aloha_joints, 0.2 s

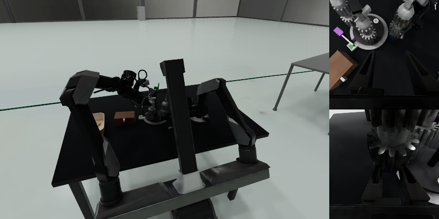R joints 33 112 -39 -70 41 -29, 329 1 74, 22 96 -16, 98 -22 1, 22. L joints -46 74 -64 15 0 26, 304 99 209, 36 -64 -68, -87 -49 0, 48. Camera -512 246 680, 81 -25 -53, -29 -96 0
[-0.799, 1.292, -1.109, 0.267, -0.006, 0.455, 0.51, 0.572, 1.951, -0.676, -1.230, 0.716, -0.513, 0.23]

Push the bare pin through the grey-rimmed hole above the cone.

[-0.788, 1.329, -0.997, 0.113, -0.044, 0.473, 0.44, 0.489, 1.926, -0.697, -1.170, 0.796, -0.530, 0.00]
